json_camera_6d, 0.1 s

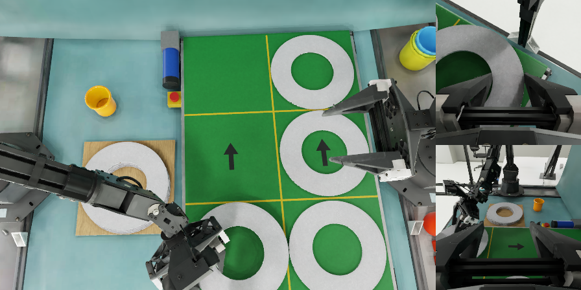R 179 -14 519, -99 10 11, -6 -96 26, 67. L -22 252 651, 42 75 51, -82 55 -13, 48. Camera 769, -1 -28 -96
{"right": {"position": [0.179, -0.014, 0.519], "rotation": [-0.131, -0.253, -0.958, -0.065, -0.963, 0.263], "gripper": 0.067}, "left": {"position": [-0.022, 0.252, 0.651], "rotation": [0.383, 0.366, -0.848, -0.823, 0.552, -0.133], "gripper": 0.048}}

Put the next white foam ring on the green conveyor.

{"right": {"position": [0.179, -0.014, 0.519], "rotation": [-0.130, -0.254, -0.958, -0.066, -0.962, 0.264], "gripper": 0.067}, "left": {"position": [-0.025, 0.256, 0.666], "rotation": [0.392, 0.373, -0.841, -0.824, 0.548, -0.141], "gripper": 0.037}}
